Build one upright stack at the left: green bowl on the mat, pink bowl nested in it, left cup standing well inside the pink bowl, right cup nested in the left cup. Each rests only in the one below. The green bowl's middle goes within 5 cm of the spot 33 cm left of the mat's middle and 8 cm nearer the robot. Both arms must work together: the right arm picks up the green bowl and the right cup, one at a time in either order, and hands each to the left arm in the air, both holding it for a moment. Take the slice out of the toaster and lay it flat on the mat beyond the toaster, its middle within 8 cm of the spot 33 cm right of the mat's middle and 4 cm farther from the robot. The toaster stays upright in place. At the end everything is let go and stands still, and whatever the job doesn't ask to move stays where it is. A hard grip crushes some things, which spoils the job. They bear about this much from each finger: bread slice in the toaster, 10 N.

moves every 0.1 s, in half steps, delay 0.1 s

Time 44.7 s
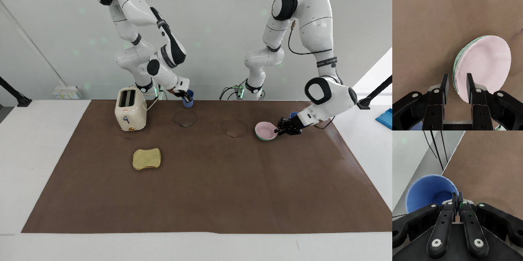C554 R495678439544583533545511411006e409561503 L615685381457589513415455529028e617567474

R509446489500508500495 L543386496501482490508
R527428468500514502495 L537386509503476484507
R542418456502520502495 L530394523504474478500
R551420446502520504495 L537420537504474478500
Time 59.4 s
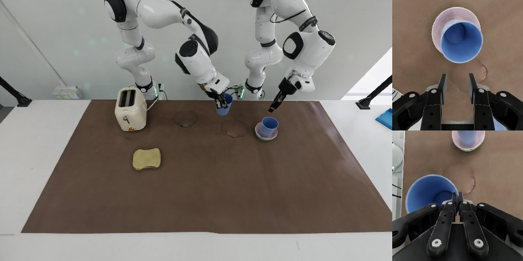C554 R539647393550586509499511401006e428567475 L594651396478598496448485416033e598566516

L416442541511478513500
L414452541511478513500
L412456540511478513500
L410462542509476513500
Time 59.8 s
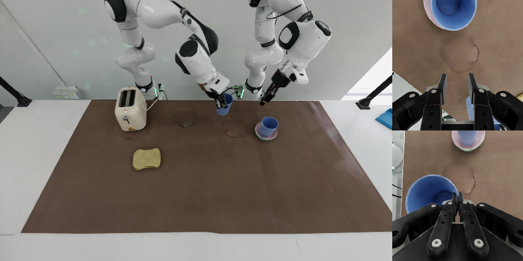C554 R539647393550586509499511401006e428567475 L582645399471596497455484412033e598567520

L410464544509476513500
L410466546509476513500
L411470548511478513500
L411474548511476513500
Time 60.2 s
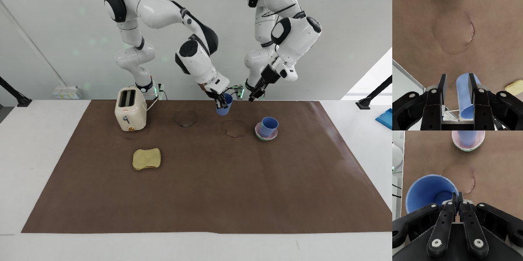C554 R539647393550586509499511401006e428567475 L567641402464593497465484408033e597568523

L418480547509478513500
L428484546509476513500
L442488543509478511500
L455492536507478511500
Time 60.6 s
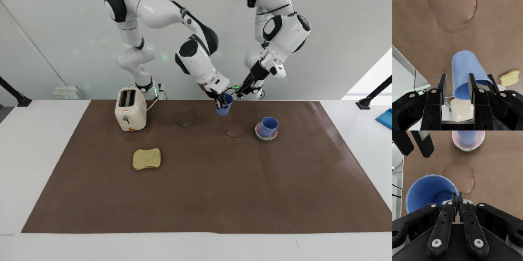C554 R539647393550586509499511401006e428567475 L554639406456590498474486405033e597569526

L467494531505480507500
L474494526505480507500
L478494524505482507500
L480494522503482506500
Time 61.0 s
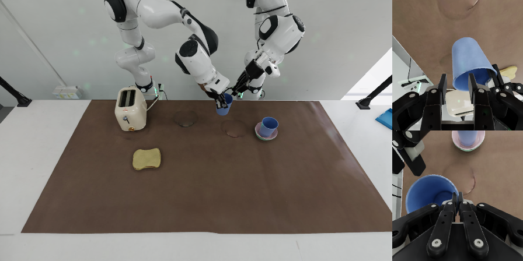C554 R539647393550586509499511401006e428567475 L548638409451587498481488403033e596570528

L482496523503482506500
L484496523503482506500
L486496523505478510500
L486494521507474515500
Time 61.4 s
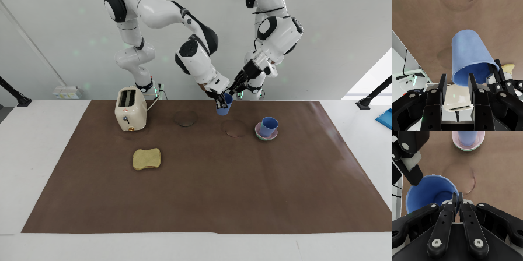C554 R539647393550586509499511401006e428567475 L544638409447585497487489401033e596570529

L492496521505478510500
L498496520503484506500
L502494518502488502500
L502492518502490500500
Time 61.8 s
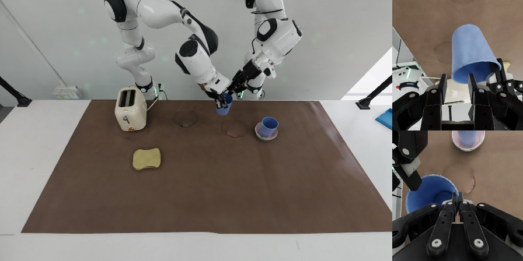C554 R539647393550586509499511401006e428567475 L543638410442582496494491401033e596571531

L503492516502492500500
L503492516502492500500
L503492516
L503494512
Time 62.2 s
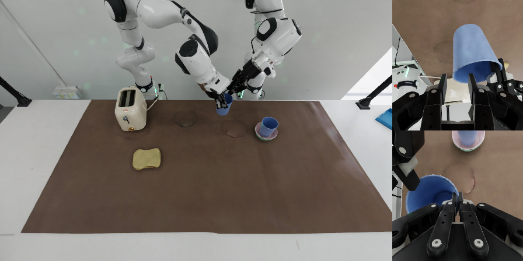C554 R539647393550586509499511401006e428567475 L542638411442582495497491400033e596572533

L503496508
L502500504
hold
hold
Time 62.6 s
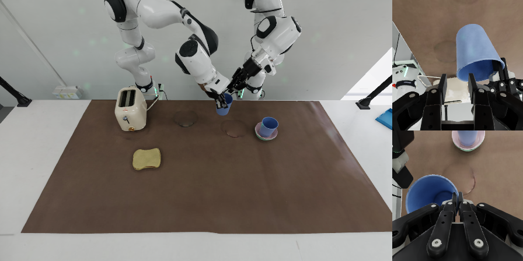C554 R539647393550586509499511401006e428567475 L543637412443582493499491400033e597573535

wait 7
L492506495502502498500
L488512495
L476526494504502496500
L465538491
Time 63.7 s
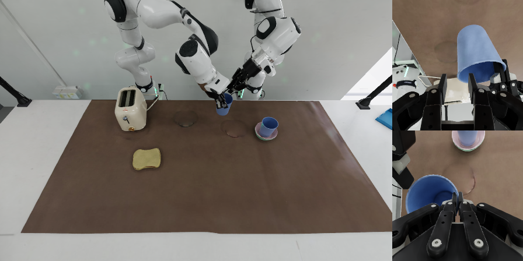C554 R539647393550586509499511401006e428567475 L542638413443582495499492400033e596572534

L459544488
L461546487
L471538487
L481530490
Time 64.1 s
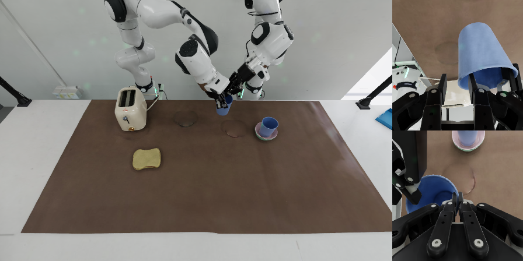C554 R539647393550586509499511401006e428567475 L538643412443582496498494400033e596571532

L491520491
L495512493
L497508494
L496506496
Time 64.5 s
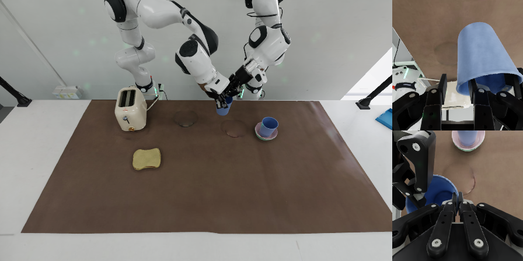C554 R539647393550586509499511401006e428567475 L536646412443582497498495400033e596570530

L496506496496498498467
L498506496496498498467
L498506496498498498469
L500506498500500498486
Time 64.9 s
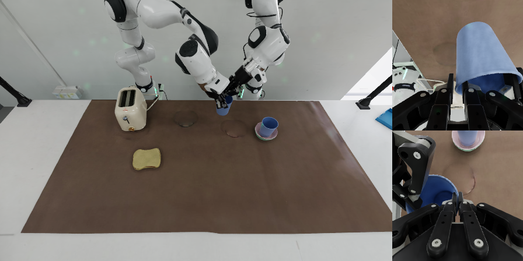C554 R539647393550586509499511401006e428567475 L536646411444583496498494400006e596570530

L502502498500498500494
L502502498500498500494
L502502498500498500494
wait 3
R502500500500502500525
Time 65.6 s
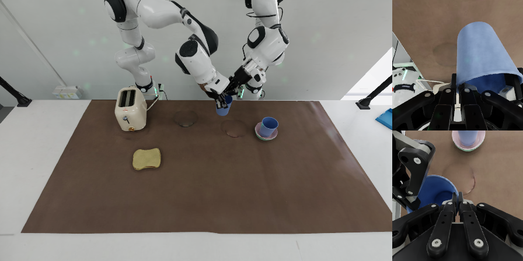C554 R539647393550586509499511401006e428567475 L535646411444583496498493400006e596570530

R502500500500502500525
R502500500500502500525
R500500500500500500513
R494492499 L498494502
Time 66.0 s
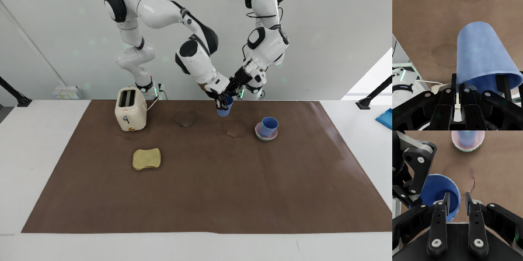C554 R539647393550586509499511401030e428567475 L536647411444583495500494400006e596570530

R490484499 L496492502
R476460498 L496492502
R462436497 L496492502
R444422503502500500540 L504490498500508500495
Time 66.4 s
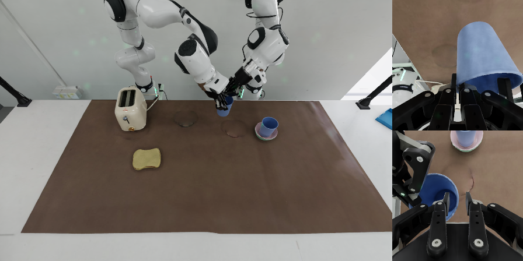C554 R538644392551586508498511401030e427566477 L536647411444583495500494400006e596570530

R429416508502498500540 L512490497500512500495
R435432510502498500540 L516492497500514500495
R429444514500498502540 L537492493500514500495
R422454519500496502532 L555492487500516498495
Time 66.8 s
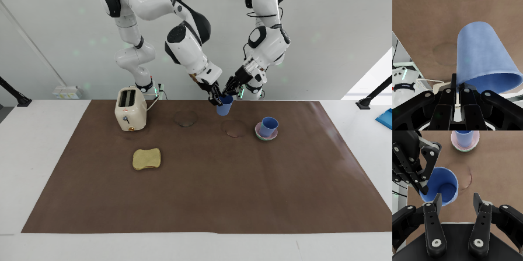C554 R530634392551585508497511401061e423564481 L536646411443582496497493400006e596570530

R412458522500496502520 L570492484500516498495
R428470522500494502508 L558494485500514496495
R424470523 L568494484500516496495
R421470525 L578494483500516496495
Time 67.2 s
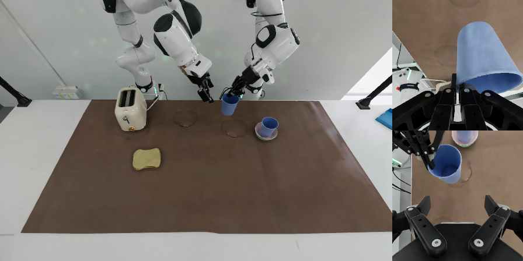C554 R519627393550586508496511401087e418562487 L544644409442581498493492401006e597569528

R411466526 L594490478500518496495
R430474524 L576494483500514496495
R434474524 L580496481502514496495
R440478525 L584500481502516496495
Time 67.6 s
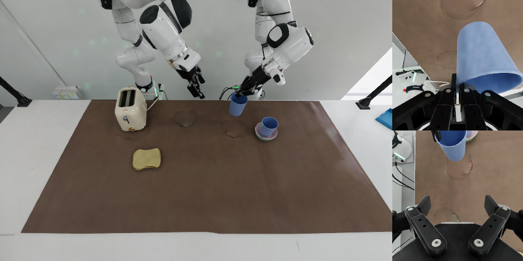C554 R511623394550586508496511401087e415561492 L554642407442581500489492401006e598568525

R436478524 L598498481502518496495
R448482520 L580500483502516496495
R452484518 L584504481502516496495
R458486518 L586508481502516496495
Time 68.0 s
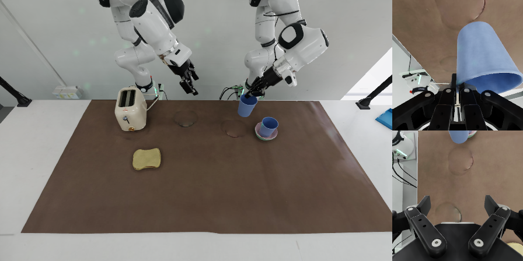C554 R504620396550586508496511401087e412561496 L565641404441581502485491402006e600567521

R458486518 L598508481502518496495
R464490517 L582508485502514496495
R469492515 L584510483502514496495
R473494514 L588512484502516496495
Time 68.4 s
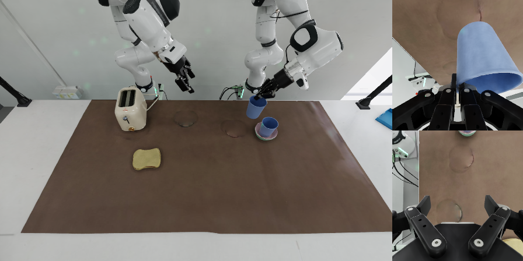C554 R500618397550586508496511401087e410561498 L576641402441581504481491402006e602565516

R475494514 L598514483502518496495
R479496512 L579512487502516496495
R481496512 L575512487502516496495
R483498513 L567514490502516496495
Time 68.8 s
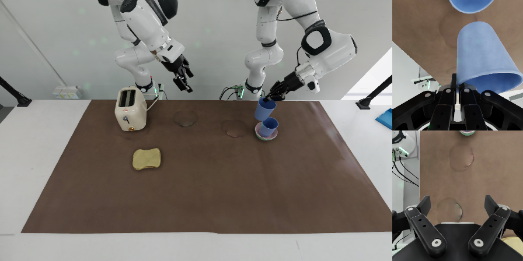C554 R498618397550586508496511401087e410561499 L587642399442581506476490403006e604564510

R485498511 L565512492502516496495
R485498511 L561512493502516496495
R485498511 L555510495502516496495
R487496509 L548510498502516496495
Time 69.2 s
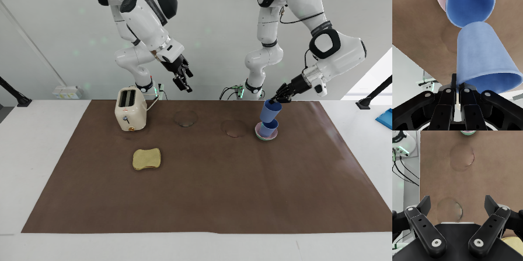C554 R498618398550586508497511401087e410561499 L593643397442581508472490404006e606563505

R491496507 L544510500502514496495
R495498506 L540510500502514496495
L540508502502514496495
L534508503504512496495
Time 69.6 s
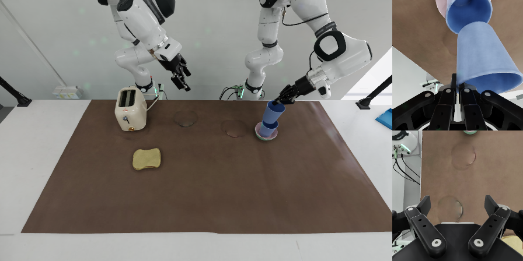C554 R496617399550586509499511401087e409561501 L597644396442581510469490406006e608563502

R504502498 L534508503504516496495
R504500498 L536508503502518496495
R504500498 L534508503502516496495
R504500498 L530506503502514496495
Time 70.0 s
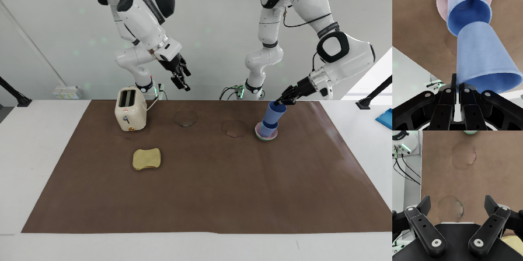C554 R496617399550586509499511401087e409561501 L599644396443581512465490407006e609563500

R504500498 L526506504502510496495
R504500496 L522506506502510496495
R504500496 L521506508502508496495
R502500496 L521506508502508496495
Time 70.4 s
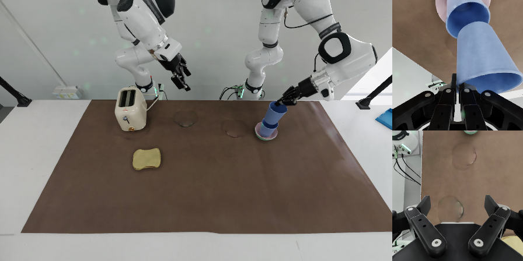C554 R496617399550586509499511401087e409561501 L600645396443581514463490408006e609563498

R502500496 L518504506502506496495
R502500496 L512502503
R502500496 L506502501
R502500496
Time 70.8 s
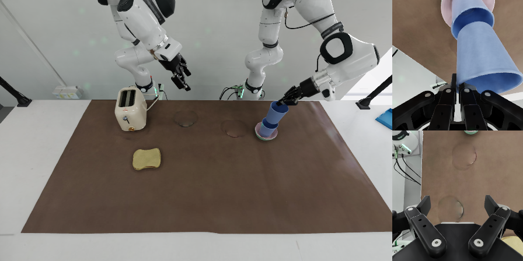C554 R496617399550586509499511401087e409561501 L602645396445582516460491409006e610563497

R502500496
R502500496
R502500496
R502500496
R502500496 L498508500
R502500496 L498516496
L496536496
L497556494
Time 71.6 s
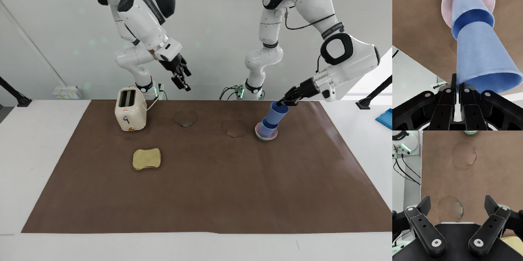C554 R496617399550586509499511401087e409561501 L603646396445582517460491409006e610563496

L497572494
L494580495
L492580499
L492578499
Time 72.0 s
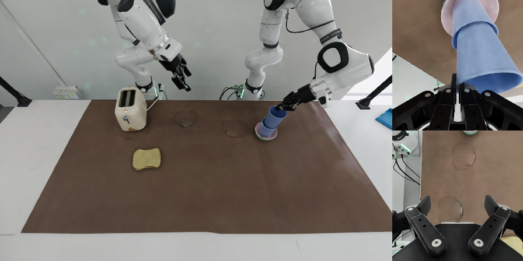C554 R496617399550586509499511401087e409561500 L603654396444581518460492409006e611563493

L490572499
L490568499
L490554499
L488542499
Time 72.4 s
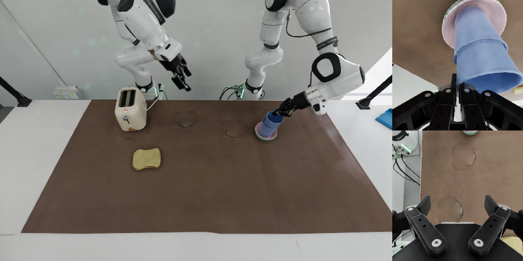C554 R497617398550586509499511401087e409561500 L604664396445581518459493409006e612563490

L488526497
L486516497
L486510497
L486510497
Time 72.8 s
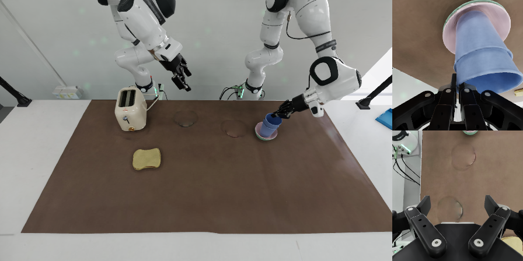C554 R497617398550586509499511401087e409561500 L604667396445581519459493409006e612564489

L486510497498496500523
L488510497498496500523
L488508499498496500523
L490504499498496502510
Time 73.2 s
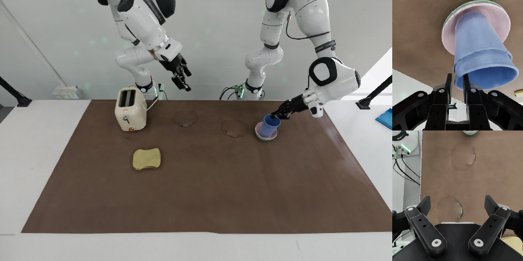C554 R497617398550586509499511401087e409561500 L604668396446582518459493409024e612564489

L492490499
L498478500
L504452500
L510426499
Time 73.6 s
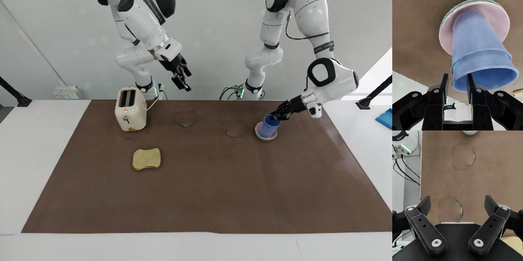C554 R497617398550586509499511401087e409561500 L602668395445582517460492409029e612564490

L529404509500498500540
L549392518502498500540
L579390535504498498540
L602394549504498496540
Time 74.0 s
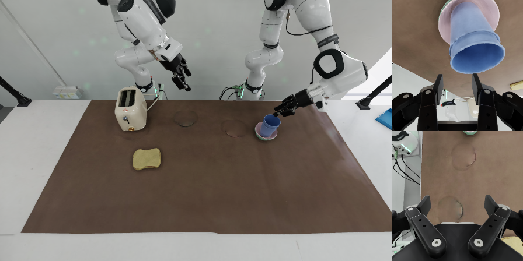C554 R497617399550586509499511401087e409561500 L606655396443581515460489409057e611563494

L608410554505498494530
L602424551505500494517
L584442546504502496505
L571454540504504496500
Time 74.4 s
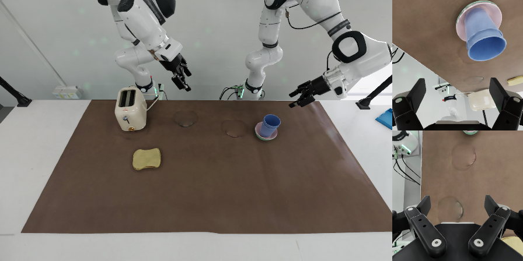C554 R497617399550586509499511401087e409561500 L618645401443581514462490408087e611563497

L553466533504504496500
L544474528504506496500
L532480523505506494500
L526486520505506494500
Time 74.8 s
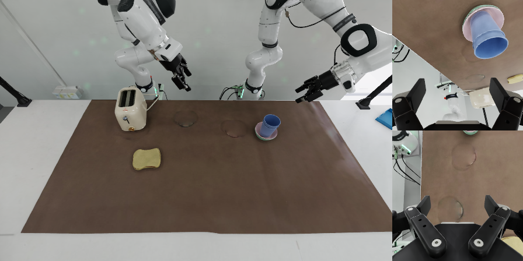C554 R497617399550586509499511401087e409561500 L623641403443581514462489408087e612563498

L523488518505504494500
L521490518504504496500
L521490518504504496500
L521490518504504496500
L519490514504504496500
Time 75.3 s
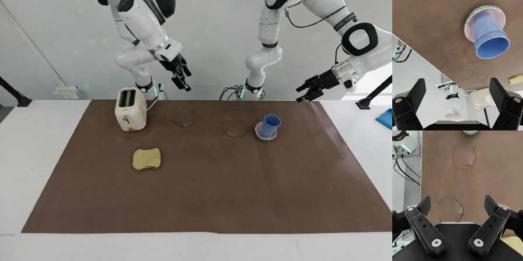C554 R497617399550586509499511401087e409561500 L624640404444581515461490408087e612563498

L513492509
L508496505
hold
hold
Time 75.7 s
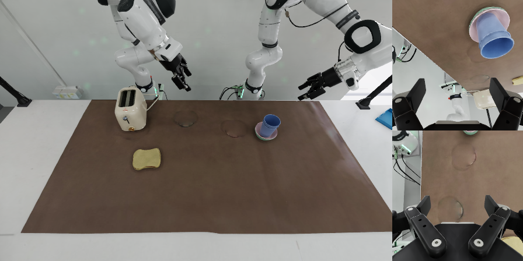C554 R497617399550586509499511401087e409561500 L626639406445582517460492409087e612563498

hold
hold
hold
hold
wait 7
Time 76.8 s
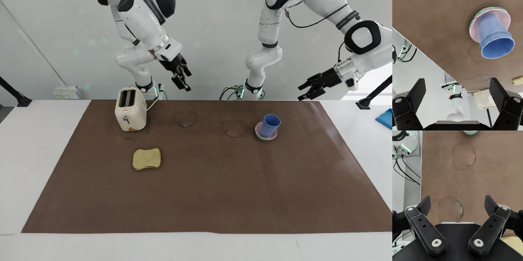C554 R497617399550586509499511401087e409561500 L626639406445582517460492409087e612563498

hold
hold
hold
hold
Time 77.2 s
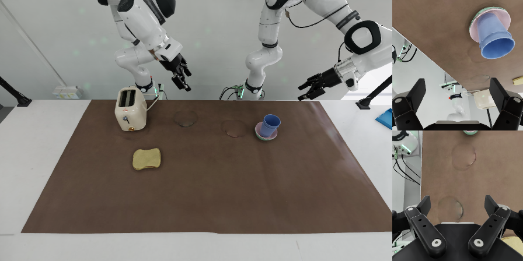C554 R497617399550586509499511401087e409561500 L626639406445582517460492409087e612563498

hold
hold
hold
hold
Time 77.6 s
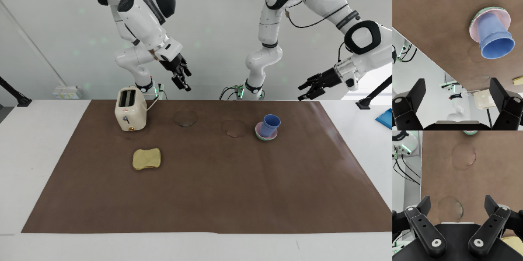C554 R497617399550586509499511401087e409561500 L626639406445582517460492409087e612563498

hold
hold
hold
hold
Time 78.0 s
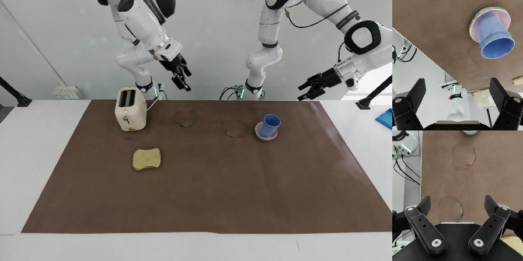C554 R497617399550586509499511401087e409561500 L626639406445582517460492409087e612563498

done
